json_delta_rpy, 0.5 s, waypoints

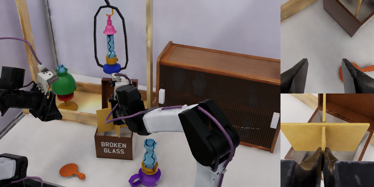R 293 60 194, 72 61 -34, 64 -77 -4, 4. L 208 249 219, 75 -43 -50, -50 -87 0, 45. Camera -545 -301 884, 79 26 -55, 31 -95 0

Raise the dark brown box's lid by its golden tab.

{"right": {"position": {"x": 4.5, "y": -6.0, "z": 16.2}, "rotation": {"roll": 2.4, "pitch": -5.3, "yaw": 0.8}, "grip": 0.00}, "left": {"position": {"x": -0.1, "y": 0.0, "z": 0.1}, "grip": 0.53}}
